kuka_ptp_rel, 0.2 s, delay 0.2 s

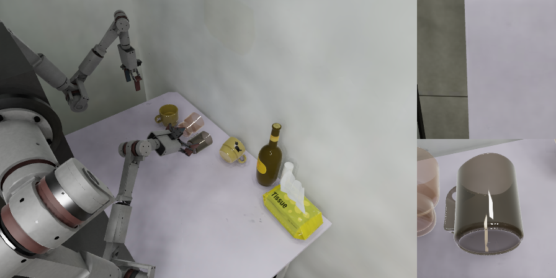R joints 107 -94 -130 -103 -20 64 49, 493 -7 116, 85 20 -49, 7 -96 -28, 78. L joints -114 -85 103 -113 -11 135 -19, 470 414 133, 0 3 -100, 2 -100 -3, 78. Camera 43 -710 908, 44 57 -69, 80 -61 0

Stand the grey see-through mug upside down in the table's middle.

R: PTP_REL {A1 1.11, A2 0.28, A3 -0.27, A4 3.90, A5 0.41, A6 -3.42, A7 1.29}
